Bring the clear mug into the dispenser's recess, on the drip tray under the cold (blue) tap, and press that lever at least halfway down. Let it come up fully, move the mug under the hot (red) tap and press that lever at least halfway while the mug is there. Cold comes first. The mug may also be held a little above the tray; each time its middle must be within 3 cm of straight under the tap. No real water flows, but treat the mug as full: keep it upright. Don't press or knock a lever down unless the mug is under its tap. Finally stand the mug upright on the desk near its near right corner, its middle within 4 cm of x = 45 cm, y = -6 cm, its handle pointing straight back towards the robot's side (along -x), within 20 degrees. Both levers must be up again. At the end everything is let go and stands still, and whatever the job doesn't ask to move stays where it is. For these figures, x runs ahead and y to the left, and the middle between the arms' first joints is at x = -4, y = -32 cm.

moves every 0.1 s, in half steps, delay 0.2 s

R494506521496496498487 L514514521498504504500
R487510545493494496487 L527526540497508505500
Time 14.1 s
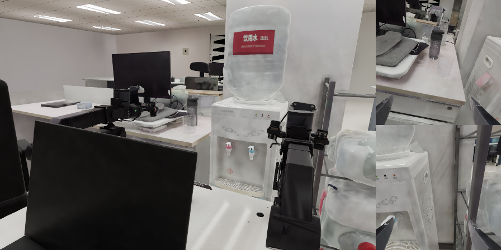C514 R590549433544505590589510456088 L462544505544515589590487458088

R481506555496492491474 L536526554499510506500
R482498554499494488481 L538512557504510504500
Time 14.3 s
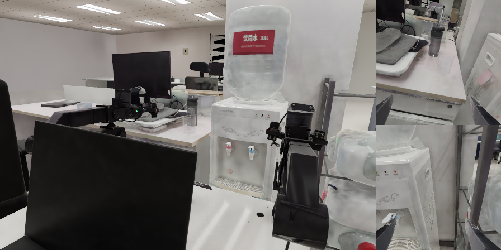C514 R589551435542509590590509458080 L463547507544519587590487457088

R482494549500494491490 L535504555510510503500
R477498551499492493481 L537504556510510503500
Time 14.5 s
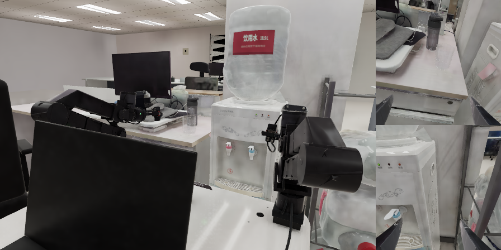C514 R587554440539512591592506460064 L467553512547525585588488455088

R470500555501492494482 L539504560510512503500
R468506555500492496490 L537506559509512504500
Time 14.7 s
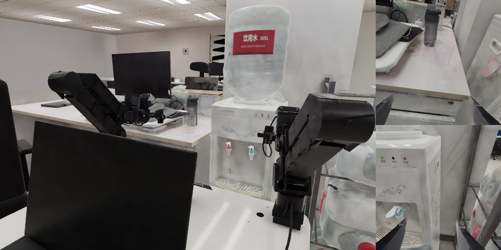C514 R585556445537515592593503463055 L470556517549527583587489453088

R464510554499492497485 L537510559506512505500
R459516551498492499486 L537516559505510507500
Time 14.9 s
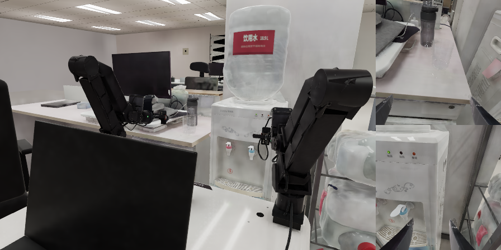C514 R582558450533517593594500466041 L473559522551528581586490449088

R456520547498492499492 L537520556504510506500
R455522545499492502488 L535524555503512508500
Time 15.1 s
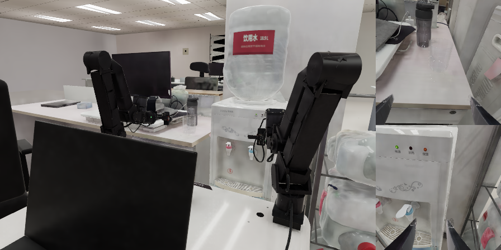C514 R578561455531519593595499469032 L477561528553529579584492446088

R455524545499492502488 L538526557501512507500
R454524542498492504493 L536528554501512507500
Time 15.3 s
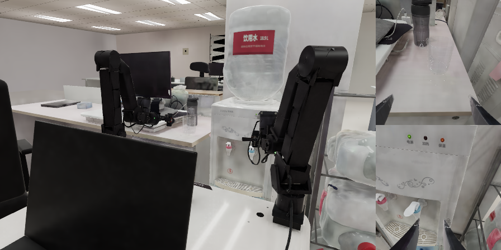C514 R574564459528522594596497472025 L480564533555531578582494444088

R462518535498494504493 L535528551501512507500
R471514526498496504494 L532524547501512507500
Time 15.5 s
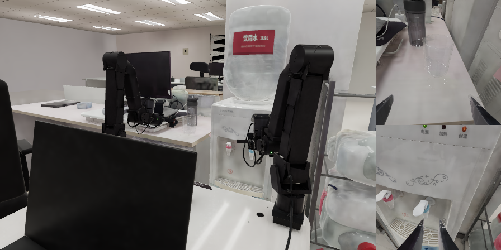C514 R569568463524524594597497476017 L484568539557533575580495441088

R479512519 L527522540499510506500
R483508516501498503500 L521522530499508506500
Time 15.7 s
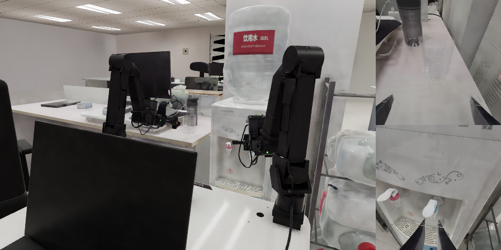C514 R566570466522526594597497478012 L487570544560534573578497438088

R490500511 L513514518500504504500
R496494507 L510512516500504504500
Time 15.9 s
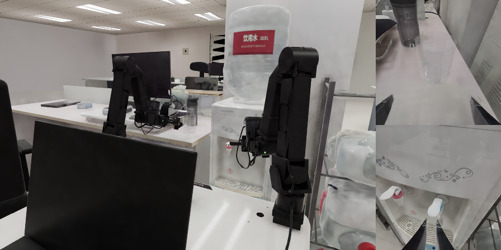C514 R564572467521527594598497479010 L490573547561535571576498435088

R498494504 L510510516
R498494504 L511512514498504504500
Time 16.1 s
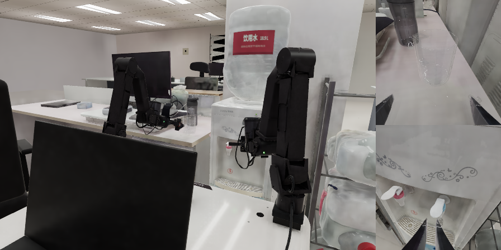C514 R564572468521527594598497479010 L491574549561536570576498435088

R498494504 L510508512
R498494504 L508506511500504504500
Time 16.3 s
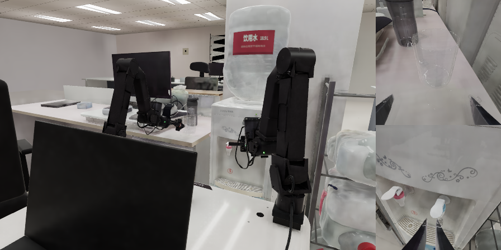C514 R563572468521527594598498479010 L492575551562537570575499434088

R499496502 L508508511
L508508511
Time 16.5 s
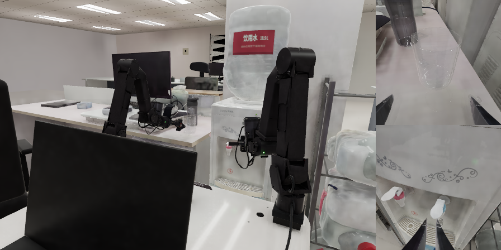C514 R563572468521527594598498479010 L493576552562538569575499434088

L507506508499504502500
L504504504
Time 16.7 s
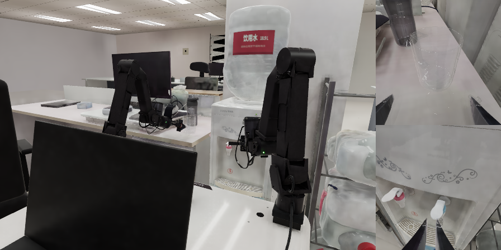C514 R563572468521526594598498479010 L493577553562538569574500433088

hold
hold
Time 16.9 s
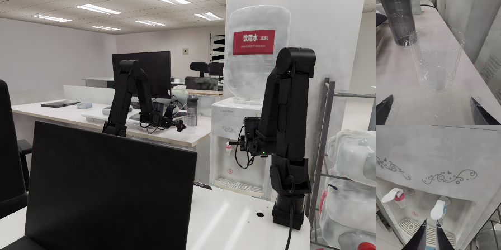C514 R563571468521526594598498479010 L494577554562539568574500432088

hold
hold
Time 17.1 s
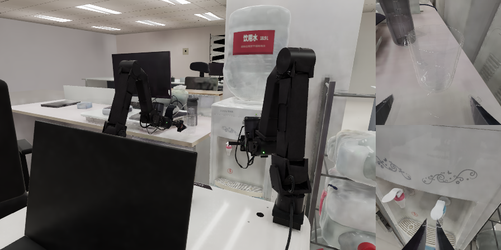C514 R563571468521526594598498479010 L494578554563539567573500432088

L516504517
L532510534
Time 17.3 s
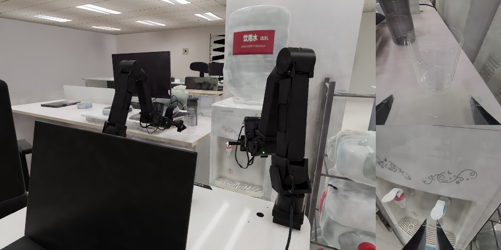C514 R563571468521526594598498479010 L494578554563539567573500432088

L542516546
L544518547
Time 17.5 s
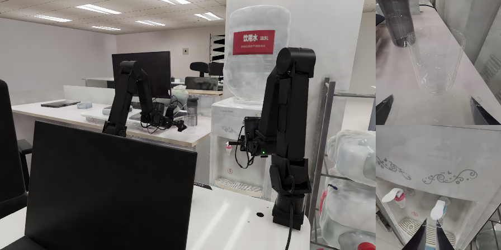C514 R563571468521526594598498479010 L496578556563539567573500431088

L524512532
L520512528
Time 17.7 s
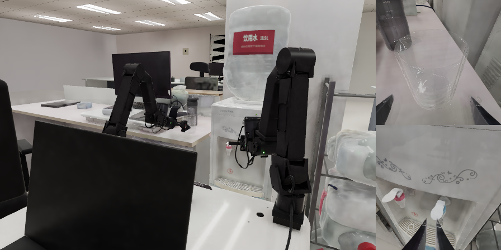C514 R563571468521526594598498479010 L500580560564539566572500431088

L523512530
L518510527
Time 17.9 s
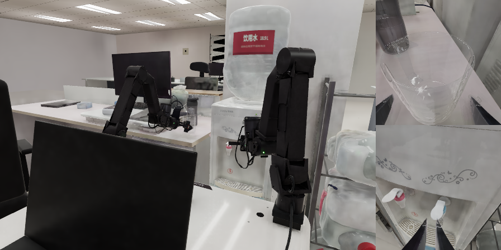C514 R563571468521526594598498479010 L503581563564539566572501430088

L511506514
L504502509
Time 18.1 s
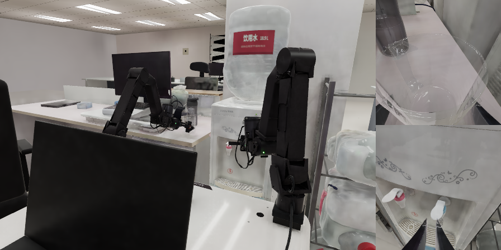C514 R563571468521526594598498479010 L505582566564539567572501431088

L499500506500496500474
L498500504500496500474
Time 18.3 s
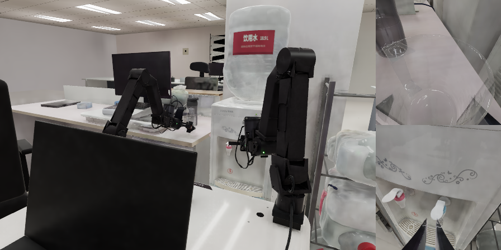C514 R563571468521526594598498479010 L506582567564539566572500431088

L499500502500498500484
L497500501500498500489
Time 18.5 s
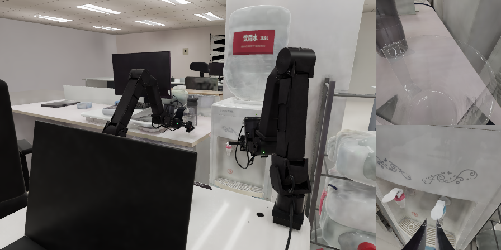C514 R563571468521526594598498479010 L507582567563539567572501431076

L497500501500498500489
L499500502500498500489
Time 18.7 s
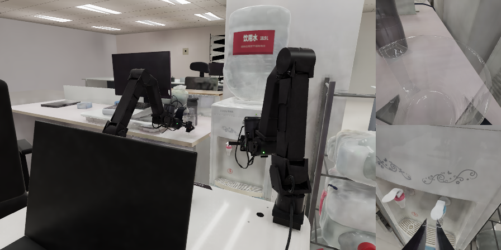C514 R563571468521526594598498479010 L507582567563539567572501431073

hold
hold
L497490501
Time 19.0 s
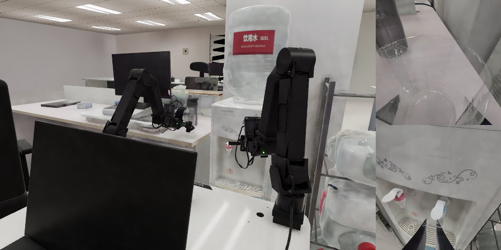C514 R563571468521526594598498479010 L507582567563539567573501431073

L497480501
L500466500
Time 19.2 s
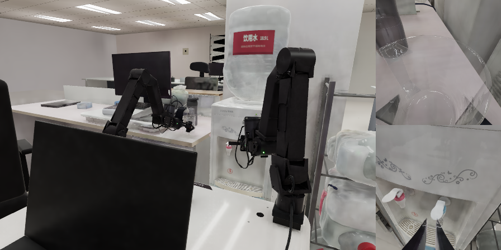C514 R563571468521526594598498479010 L507582567563539567573501431073

L502452501
L504460502
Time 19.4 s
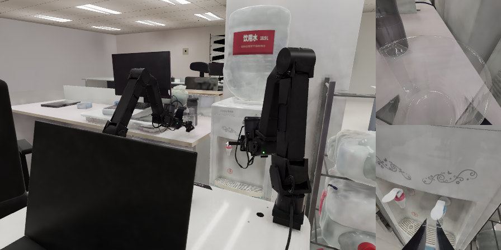C514 R563571468521526594598498479010 L506582567562541567573500432073

L504476502
L504486502
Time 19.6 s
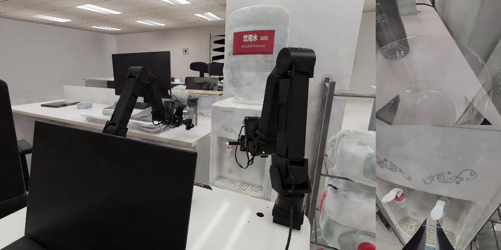C514 R563571468521526594598498479010 L506579567562541567573500432073

L504484502
L504484502
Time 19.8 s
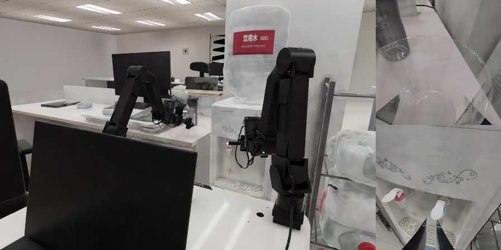C514 R563571468521526594598498479010 L506578567562541567573500432073

L504486502
L504490502
